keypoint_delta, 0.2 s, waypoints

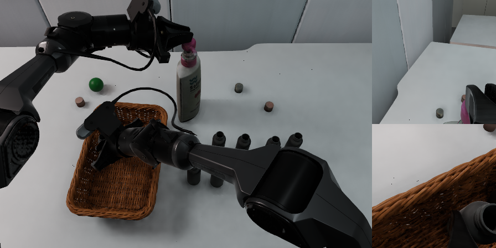R -196 622 354, -59 70 41, 57 1 82, 30. L -4 420 499, 90 28 33, 34 0 -94, 9. Camera 696, -1 84 55, 100 1 0

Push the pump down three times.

R500500500505500507495500493 L500500500498500505501500496
